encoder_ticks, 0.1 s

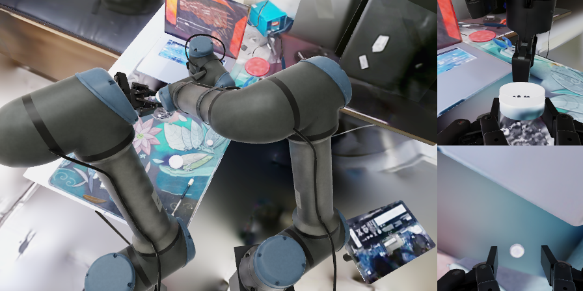R joints -65 -121 -100 -48 91 24, 619 -58 23, 2 1 -100, 0 -100 -1, 47. L joints -63 -119 -111 -69 25 121, 603 86 99, 22 -90 -37, -97 -24 0, 46. Camera -91 1 1000, 47 -10 -87, -11 -99 5
1306,668,915,1504,3079,2318,47,1331,694,780,1266,2336,3424,46

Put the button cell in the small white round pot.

1306,668,915,1504,3079,2318,48,1331,693,779,1269,2334,3440,6
